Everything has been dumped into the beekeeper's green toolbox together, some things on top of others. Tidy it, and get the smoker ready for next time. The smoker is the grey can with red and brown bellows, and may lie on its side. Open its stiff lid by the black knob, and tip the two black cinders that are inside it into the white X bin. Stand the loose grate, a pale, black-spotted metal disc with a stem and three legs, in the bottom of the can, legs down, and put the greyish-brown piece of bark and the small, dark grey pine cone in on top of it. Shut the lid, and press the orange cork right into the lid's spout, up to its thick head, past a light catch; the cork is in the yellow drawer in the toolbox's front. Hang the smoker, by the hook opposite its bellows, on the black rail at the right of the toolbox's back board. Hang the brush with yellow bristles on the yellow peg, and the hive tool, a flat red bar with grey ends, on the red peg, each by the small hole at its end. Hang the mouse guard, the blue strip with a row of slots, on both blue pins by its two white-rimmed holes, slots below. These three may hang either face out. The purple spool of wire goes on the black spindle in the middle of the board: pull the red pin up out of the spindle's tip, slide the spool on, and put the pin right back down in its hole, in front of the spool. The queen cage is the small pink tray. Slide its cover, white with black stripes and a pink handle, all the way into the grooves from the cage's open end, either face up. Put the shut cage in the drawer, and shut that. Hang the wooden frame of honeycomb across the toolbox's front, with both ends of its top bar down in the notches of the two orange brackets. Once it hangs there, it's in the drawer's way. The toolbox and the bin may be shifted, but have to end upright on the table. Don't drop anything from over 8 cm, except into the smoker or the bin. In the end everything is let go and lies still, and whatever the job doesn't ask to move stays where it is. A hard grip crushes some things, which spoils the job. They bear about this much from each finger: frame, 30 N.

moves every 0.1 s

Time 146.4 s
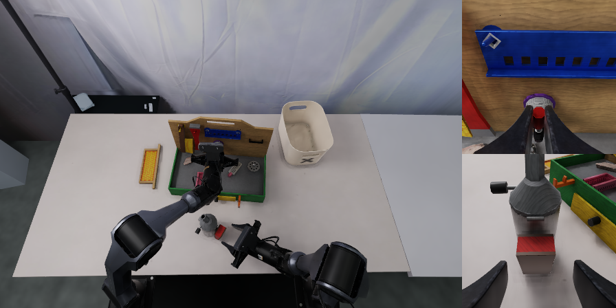C561 R498724296425549544551501586061 L487702371506542591600501493010

L500498501
L500498500
L500498500
L500498501
L500498501
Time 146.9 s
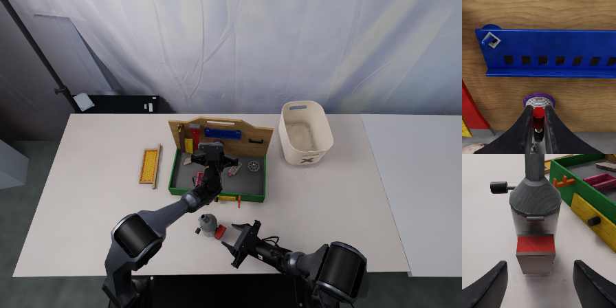C561 R498724296425549544551501586061 L487702371506542591600501493010

L500498500
L500498500
L500498500
L500498500
L500501500
L500504500
L500504500
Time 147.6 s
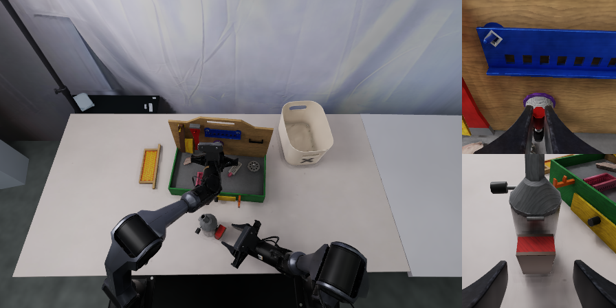C561 R498724296425549544551501586061 L487702371506542591600499494010

L500506500
L500508500
L500509500
L500509500
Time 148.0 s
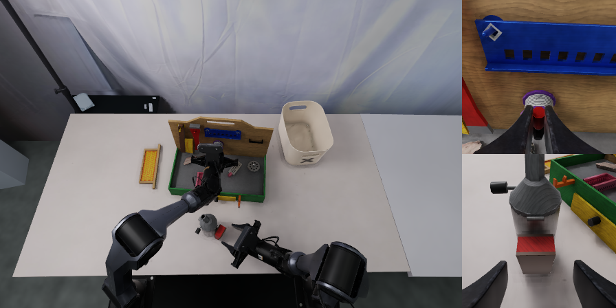C561 R498724296425549544551501586061 L487704371506542591600498494010

L500507500
L500505500
L500504500
L500503500
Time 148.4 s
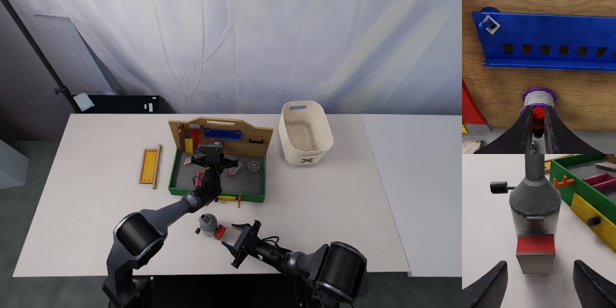C561 R498724296425549544551501586061 L487705371506542590600499493010

hold
hold
hold
R494504503 L500501500500500501521
